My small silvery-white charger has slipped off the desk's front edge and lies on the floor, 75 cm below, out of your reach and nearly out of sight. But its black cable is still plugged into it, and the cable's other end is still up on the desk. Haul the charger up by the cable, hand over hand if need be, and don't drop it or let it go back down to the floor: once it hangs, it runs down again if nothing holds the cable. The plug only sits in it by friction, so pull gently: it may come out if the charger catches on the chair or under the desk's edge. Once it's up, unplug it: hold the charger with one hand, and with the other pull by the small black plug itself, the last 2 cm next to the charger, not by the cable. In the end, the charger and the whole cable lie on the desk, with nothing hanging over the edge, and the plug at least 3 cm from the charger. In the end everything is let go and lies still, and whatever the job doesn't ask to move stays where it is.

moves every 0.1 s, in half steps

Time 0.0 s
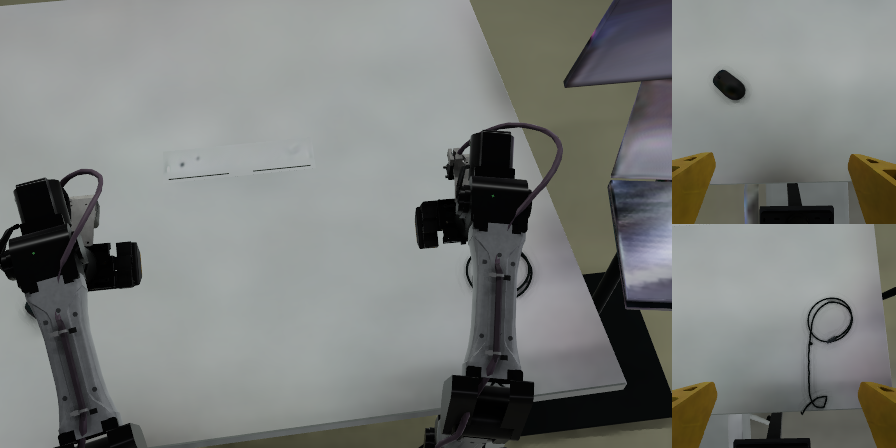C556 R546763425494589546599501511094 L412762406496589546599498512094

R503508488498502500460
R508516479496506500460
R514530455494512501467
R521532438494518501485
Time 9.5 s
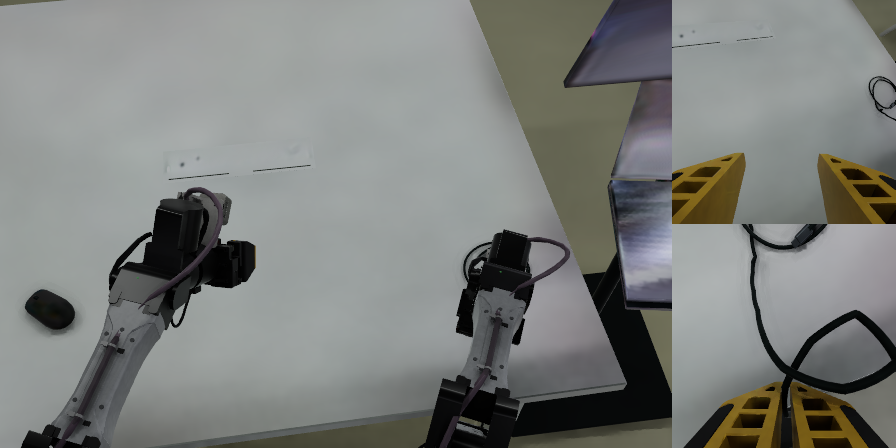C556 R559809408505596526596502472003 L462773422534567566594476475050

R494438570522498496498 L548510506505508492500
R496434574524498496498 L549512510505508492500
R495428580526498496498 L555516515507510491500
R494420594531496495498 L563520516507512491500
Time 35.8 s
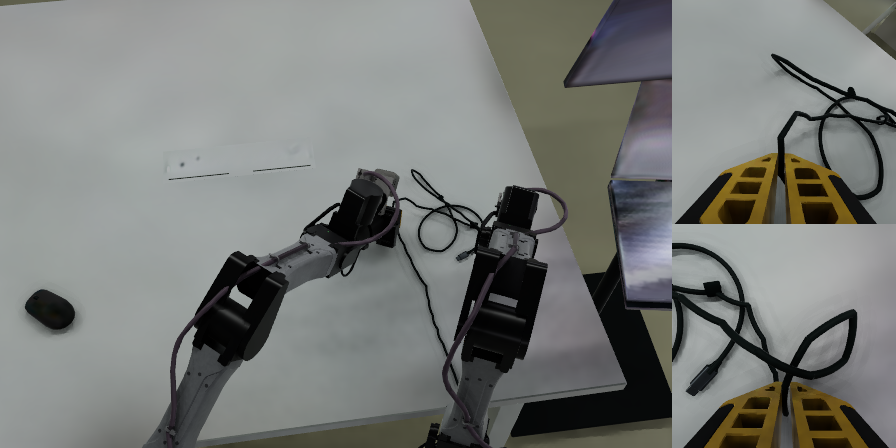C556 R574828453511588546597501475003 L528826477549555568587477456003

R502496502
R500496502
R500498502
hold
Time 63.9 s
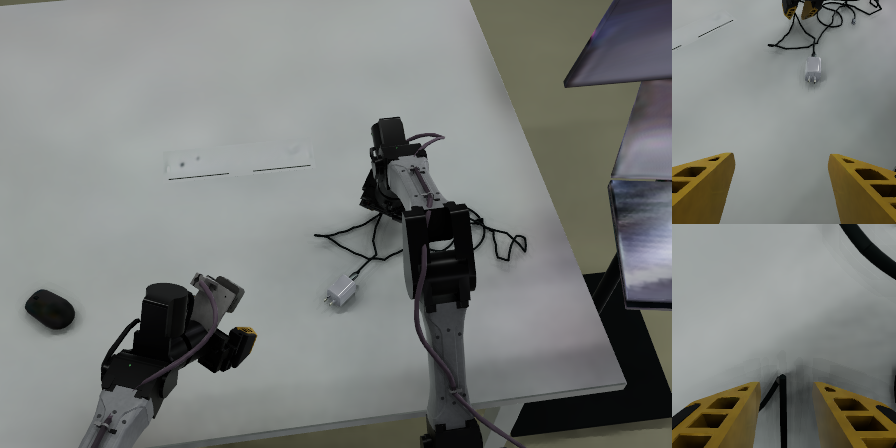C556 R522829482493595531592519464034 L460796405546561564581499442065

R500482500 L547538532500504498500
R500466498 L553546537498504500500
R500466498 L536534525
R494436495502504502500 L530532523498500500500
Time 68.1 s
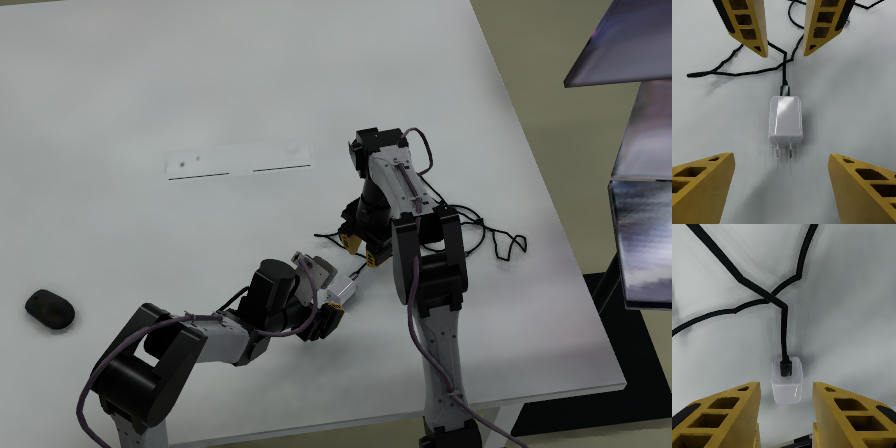C556 R510820448483597480574499432034 L495822429555559559574498433065

R494512495500500500494 L511512509500500500489
R487524487500498500494 L522522520500500500489
R484534481 L528532525498498502494
R483534482 L524532522
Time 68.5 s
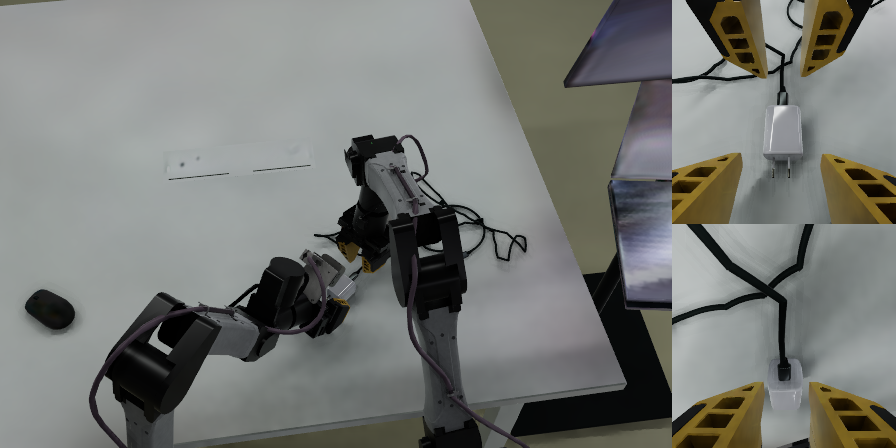C556 R509822446484597480574499433028 L498825432555558559574498433055

R487530487 L520524520
R491524489 L514518519
R493518491 L511516515
R495512494500500500500 L507512509
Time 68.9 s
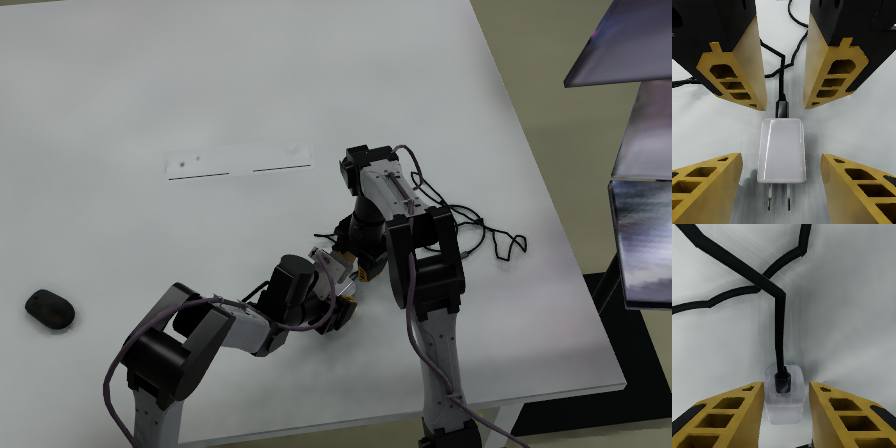C556 R507826444484596479575498433028 L502829436555559560574498433054

R496512498 L505510506
R496516498 L507510507
R496518498 L507512511
R494518495 L507514509
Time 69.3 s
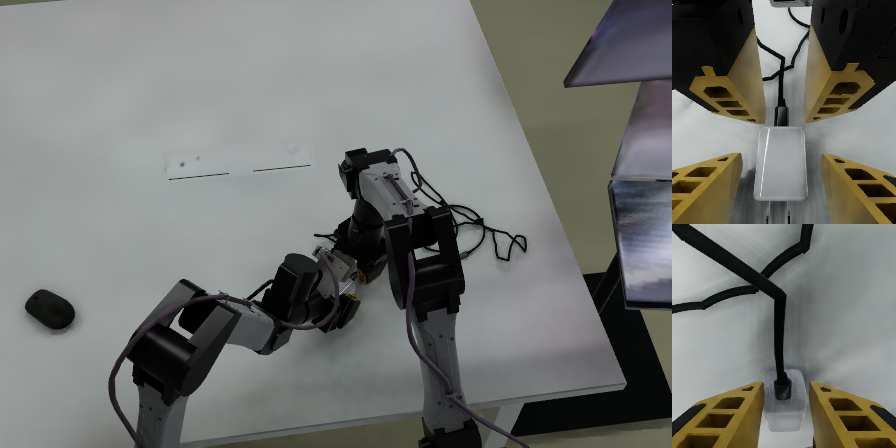C556 R507828444484596479575498434028 L503830437555559560575498433054

R496516498 L505512506
R498512498 L504508502
R498510498
R498508500
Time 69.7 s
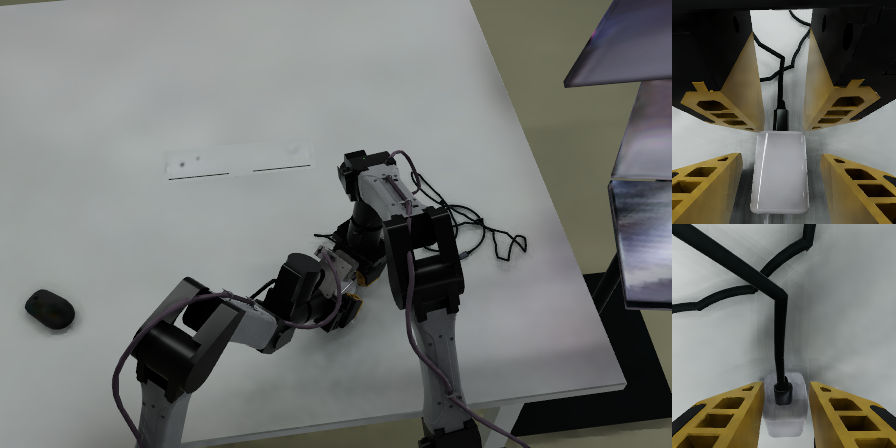C556 R507829443484596479575498434028 L504831438555559560575498433054

R498508500
R498508500
R498506500
R498506498
R500504500
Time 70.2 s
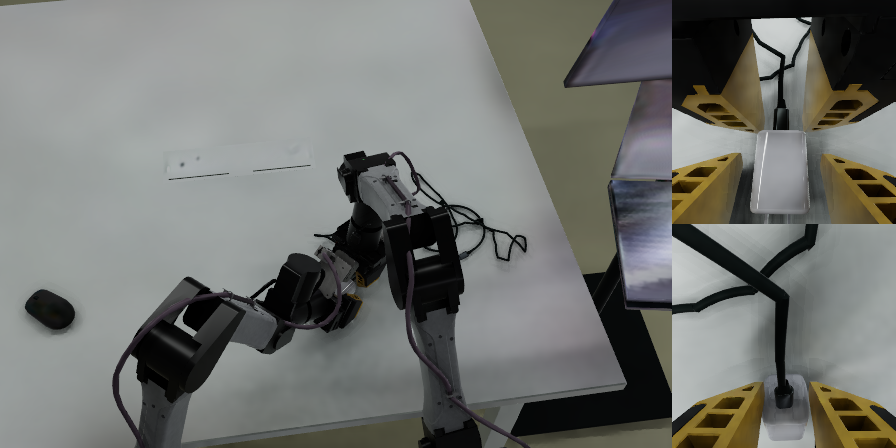C556 R507829443484596479575498433028 L504831438554559560575498433054

hold
hold
hold
R500504500500500500472 L500500500500498500460
R498504500500500500472 L500500500500498500460
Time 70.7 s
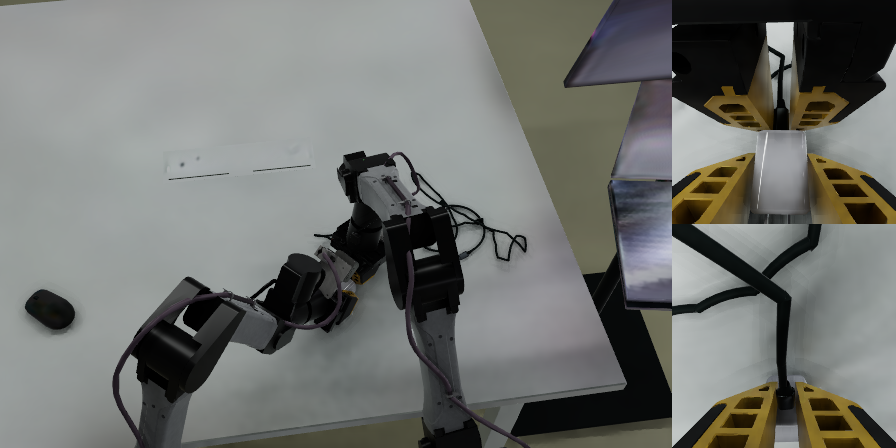C556 R506830443484597480575499433010 L504831438554559560575498434033

R500504500500500500491 L500500500500500500468
R500504500500500500491 L500500500500500500468
R500504500500500500491 L500500500500500500468
R500504500
R500504500
R500504500
R500504498
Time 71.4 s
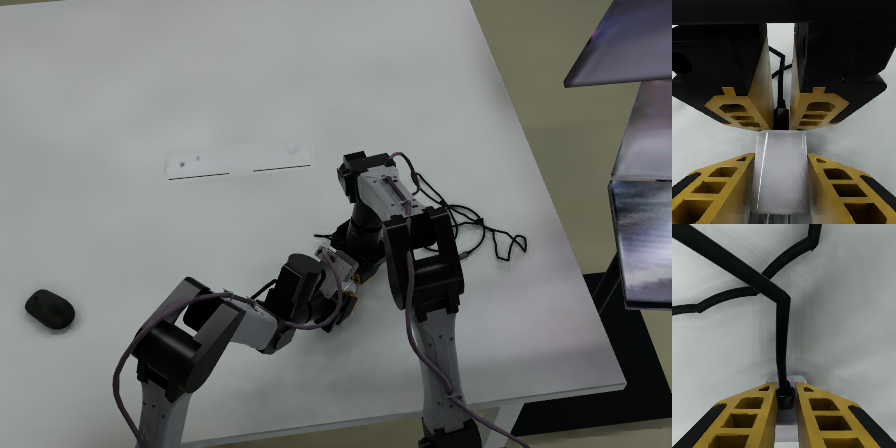C556 R506830443484597480575499433010 L504831438554559560575498434033

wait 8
R502504502
R506504505
R511504513
R518504520
R527504532502498496491
R536506547506498495491
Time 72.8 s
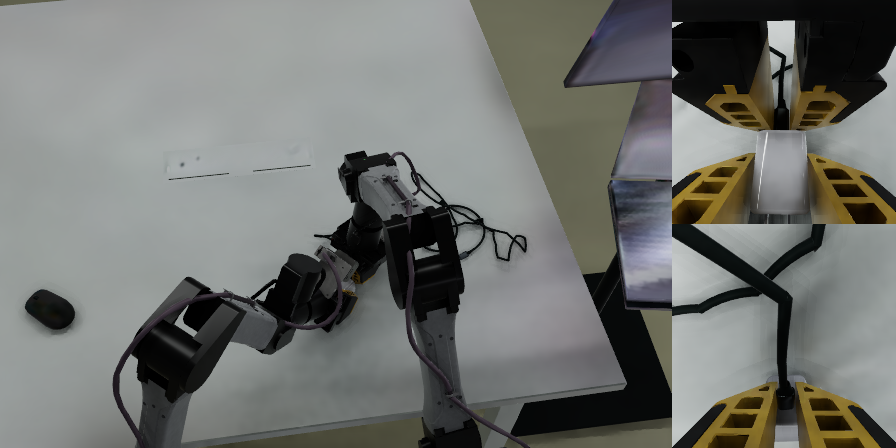C556 R506830444482596479575499434010 L504831438554559560575499434033

R534506545506498495491
R544506552511500491491
R553508557513500487491
R559508563516500483491 L500500496
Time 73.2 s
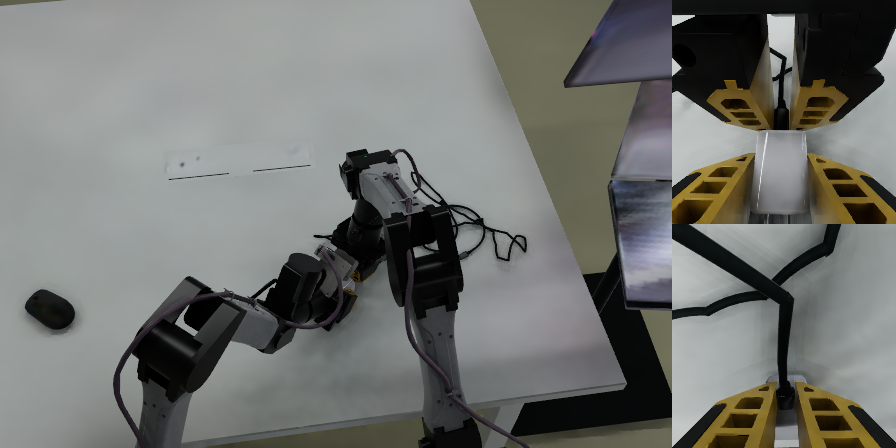C556 R506830444481595477576500435010 L503831439553559561576499435033

R565510566518502481491 L501500494
R568510568520502480491 L501500494
R568510568520504480491 L501500492
R572510573520504478491 L501500492
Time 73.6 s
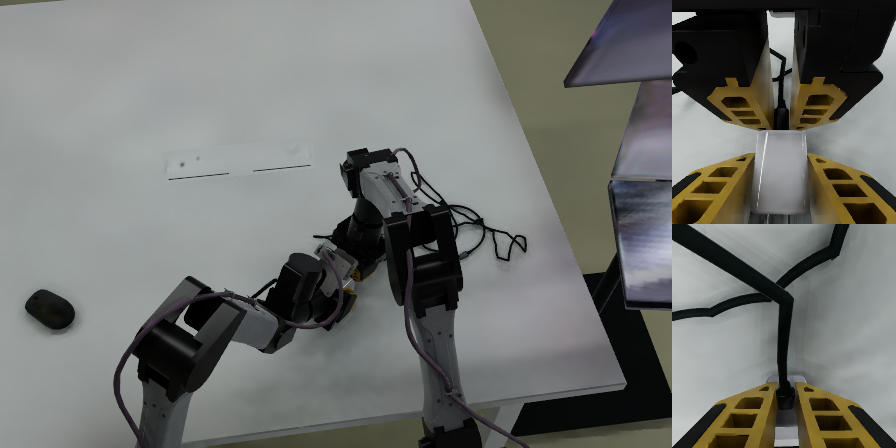C556 R506830445480595477576500435010 L503831439552559562577500436033

R578512575522504476491 L503500492
R581512579524504474491 L503500490
R583512580524504474491 L503500490498506498490
R584512578524504474491 L503500488496506498490
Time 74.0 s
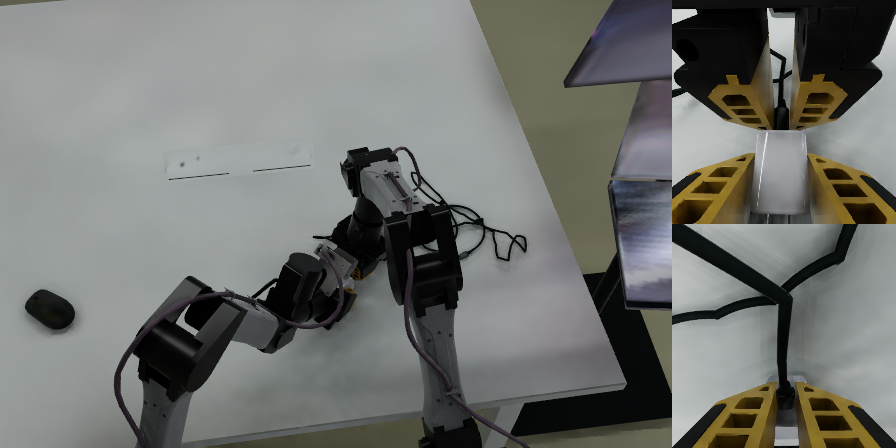C556 R506830445479595477576501435010 L503831440552559562577500436033

R582512577524504474491 L503500488496506498490
R582512575523504472491 L503500488496506498490
R582512575523504472491 L503500488496506498490
R582512575523506472491 L503500486496506498490
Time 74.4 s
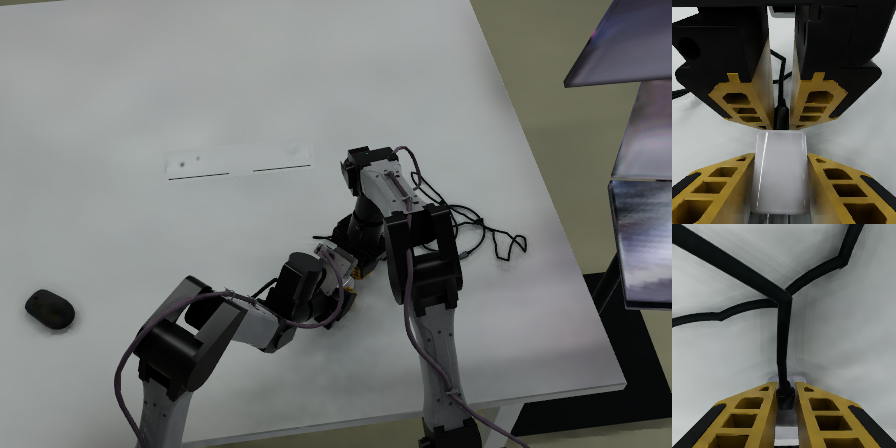C556 R506830446479595477576501436010 L503831440552558563577500436033

R582512573523506472491 L503500486496506498490
R584512574523506472491 L503500486496506498490
R582512573523506472491 L503500486496506498490
R582512571523506472491 L503500486496506498490
R582512571523504472491 L503500486496506498490
R582512571523504472491 L503500486496506498490
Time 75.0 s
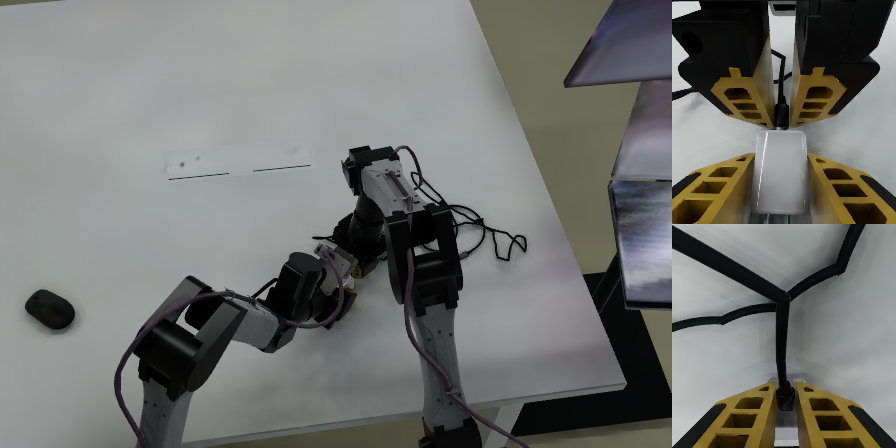C556 R508830450481596482576503435010 L503831440552558562577500436033

R580512569523504472491 L503500486496506498490
R548508520506500480491 L501500488
R504500496499494492491 L497502492
R481492492498492500491 L494500495
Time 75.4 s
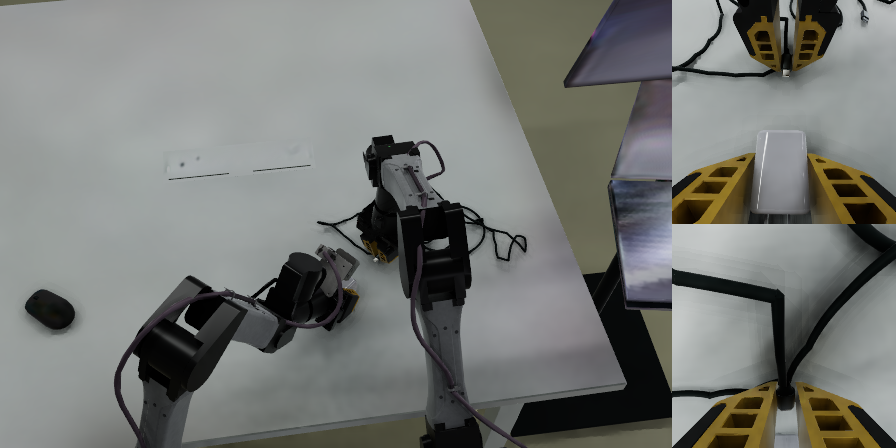C556 R519832457492599490574499432010 L504831439555558560575498434033

R479494492498494504491 L494500495
R485496493 L494500497
R493498493 L496500500
R494498495
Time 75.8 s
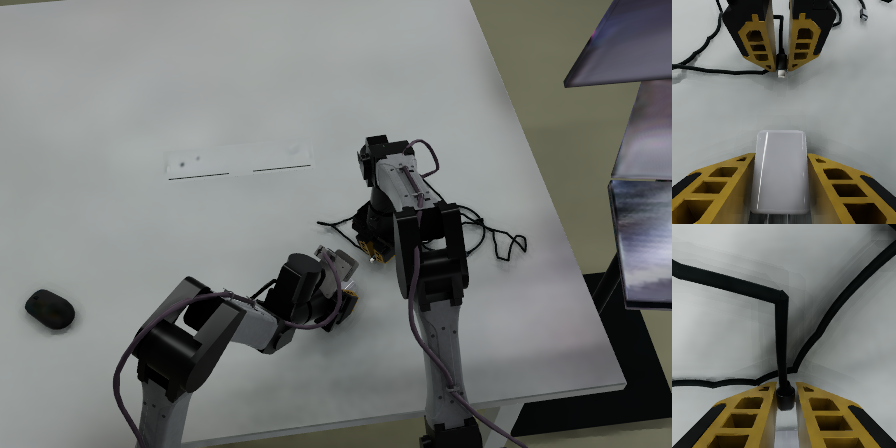C556 R518832457492599489575499434010 L504831438555559560575498434033

R494498497
R496498498
hold
hold
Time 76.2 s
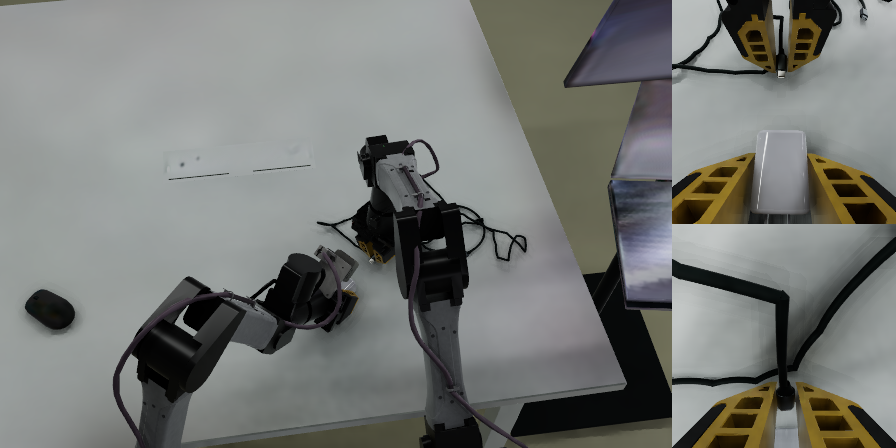C556 R517832456491599489575499434010 L504831438554559560575498434033

hold
hold
hold
hold
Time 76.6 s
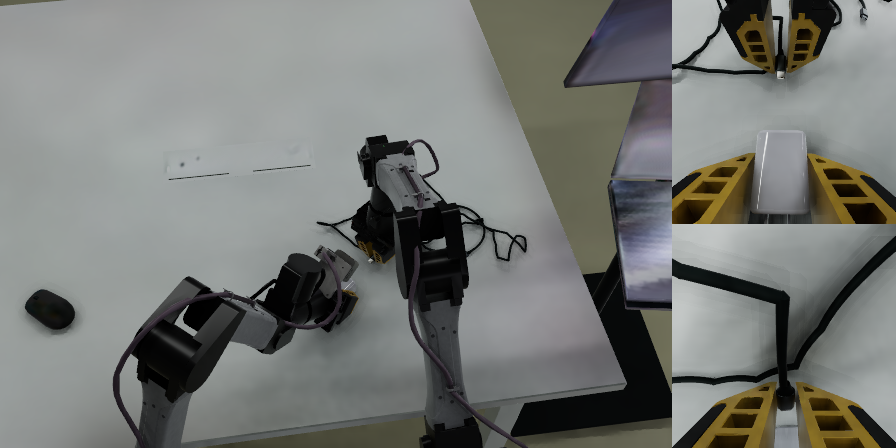C556 R517832456491599489575499434010 L504831438554559560575498434033

R502500500500502498535 L498500500500500500540
R500500500500502498535 L500500500500500500540
R500500500500502498523 L500500500502500500533
L502494504
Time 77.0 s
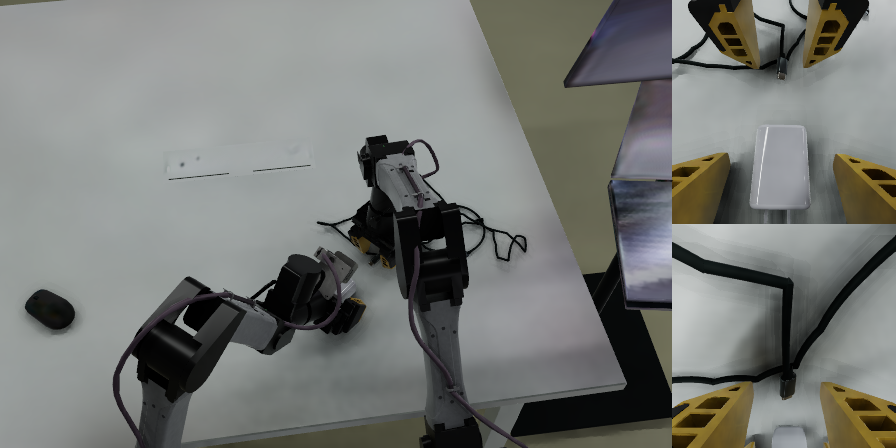C556 R517832456491599488575499434043 L503832438554560559575498434073

L502494504
L502494504
L502494504
L502494504
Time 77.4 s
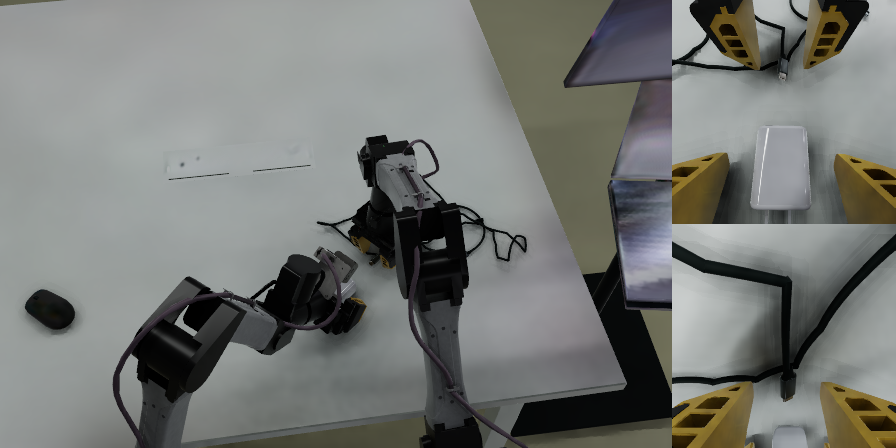C556 R517832456491599488575499434043 L504832438554559560575498434074

L502496502
hold
R500486502 L496484496
R502474502 L493470491
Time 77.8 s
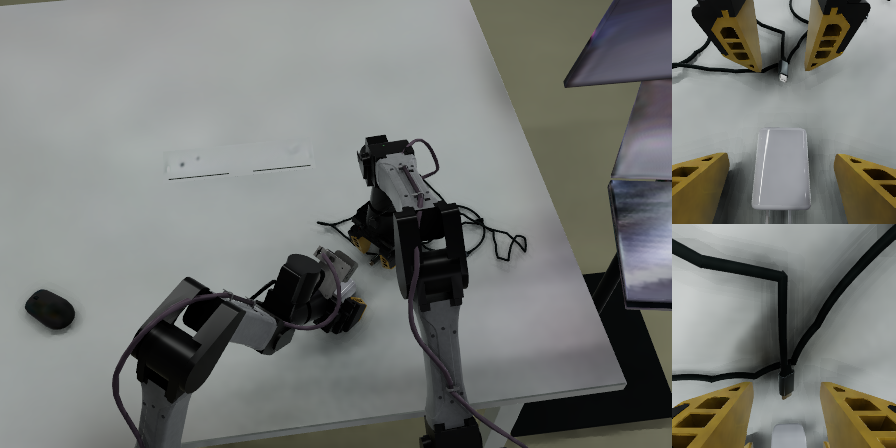C556 R517831456491599488575498433043 L503831438554559560575498434074

R507442509508498495500 L474438474
R513418511517498489500 L459416460
R517416512523498486500 L452426456
R517414514527500484500 L455448466
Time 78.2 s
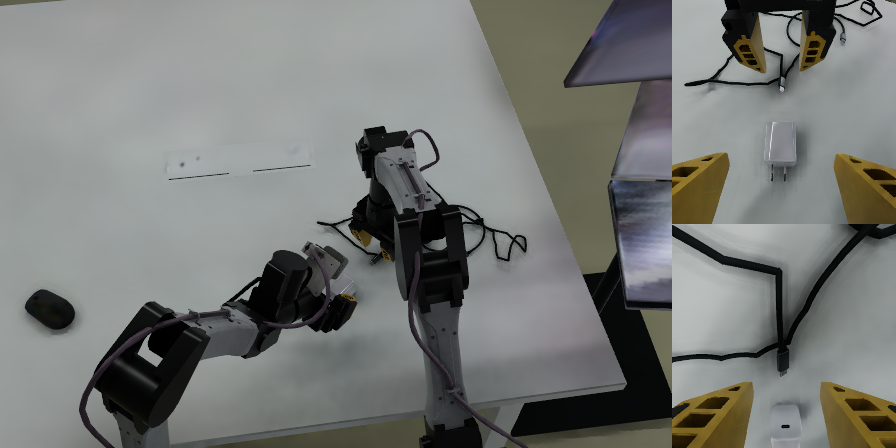C556 R518824456495599490575498434043 L498816432555556562575500434074

R517420512525500484500 L454484470
R517436508521500486500 L458506470492500503500
R518450506517500487500 L468504475492502501500
R518454504515500489500 L475500482494502499500
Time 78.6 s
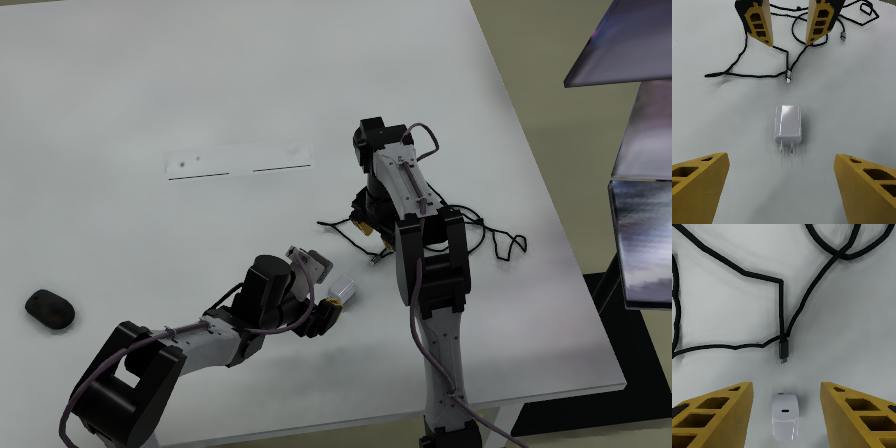C556 R519818457500600497575498434043 L493814428554557562576500435074

R516456503515500491500 L479500484
R514458503515500491500 L481504484494502501500
R512460501513500491500 L481506484494502501500
R512462499513500491500 L481506486494502499500
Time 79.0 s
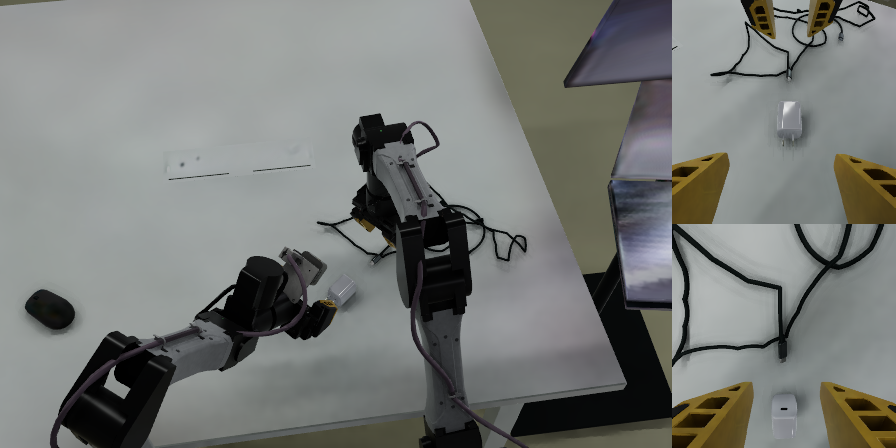C556 R520816458502600500575498434043 L491812426554557562575500434074

R512464499513500493500 L481506484494502499500
R512464499511500493500 L485510487492502501500
R512470497508500495500 L491512491494502501500
R510476499508500495500 L492512495494500499500
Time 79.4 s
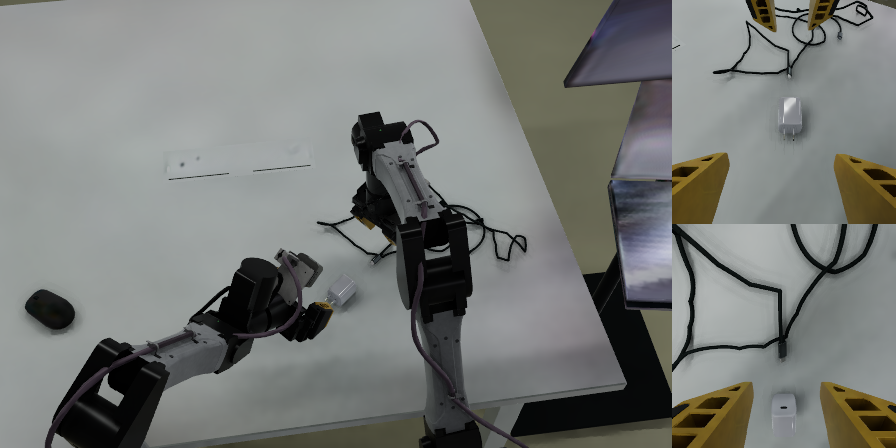C556 R520814458504600502575498434043 L489811425554557562575500434074

R508476499508500497500 L492514495494500499500
R508476497508500497500 L492512495494500499500
R508476497506500497500 L494510497
R508480495504500496500 L496508498
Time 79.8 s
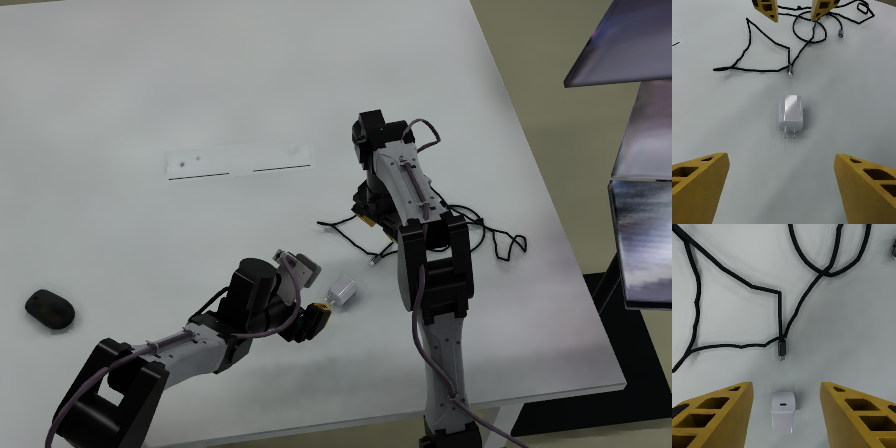C556 R521811458505600505575500434044 L488812425554557561575499434074

R506492497 L498508498
R504502496 L498508498
R502506496 L498506498
L500506498
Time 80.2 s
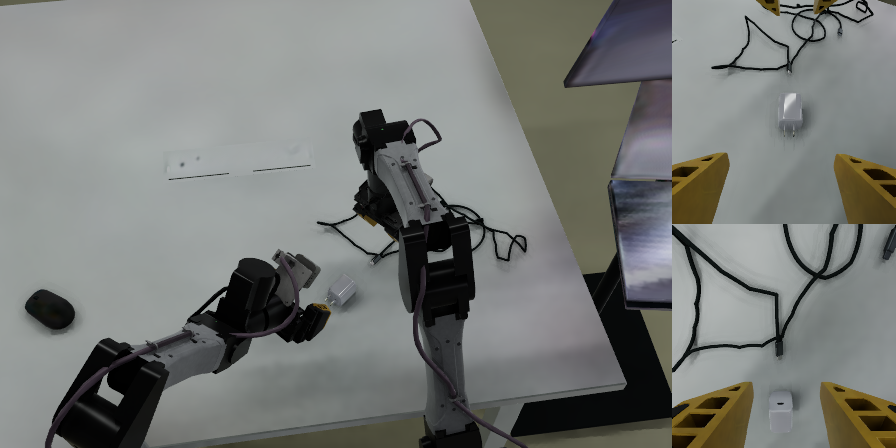C556 R521811457506600505575499434044 L488812424555558561575499434074

L500504500
hold
hold
hold
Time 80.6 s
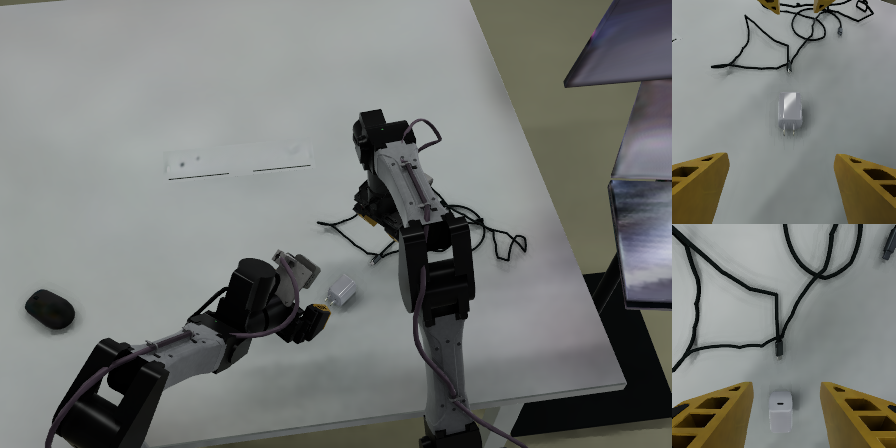C556 R521811457506600505575499434044 L488812424555558560575499434074

hold
hold
hold
hold
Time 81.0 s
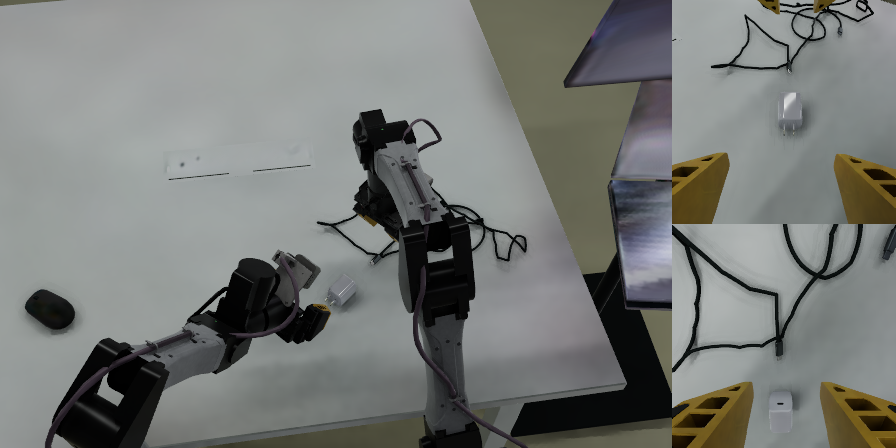C556 R521811457506600505575499434044 L488812424555558560575499434074

hold
hold
hold
hold
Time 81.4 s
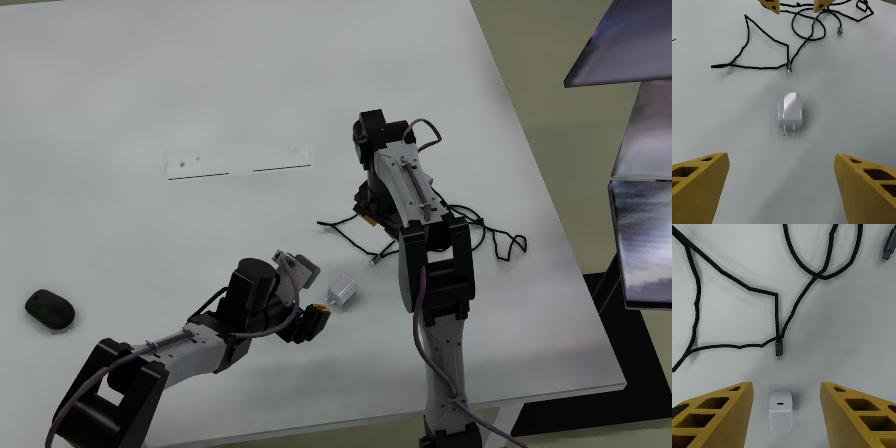C556 R521811457506600505575499434044 L488812424555558560575498434074

done
